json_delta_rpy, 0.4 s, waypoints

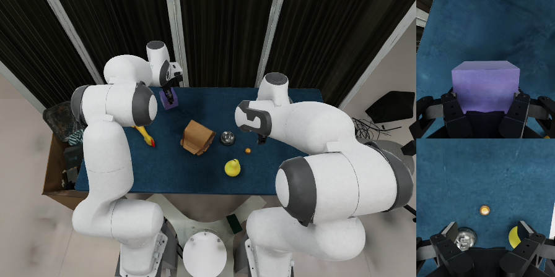R 413 -200 179, 0 1 -100, -100 -4 0, 85. L 664 231 90, 2 -1 -100, -89 -46 -1, 60. Camera -161 -26 1090, 51 4 -86, 6 -100 -1

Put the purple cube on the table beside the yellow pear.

{"right": {"position": {"x": 0.2, "y": 0.0, "z": 0.4}, "rotation": {"roll": -0.7, "pitch": -0.1, "yaw": -0.4}}, "left": {"position": {"x": -130.1, "y": -7.9, "z": 72.2}, "rotation": {"roll": 0.4, "pitch": 1.3, "yaw": -6.4}, "grip": 0.23}}
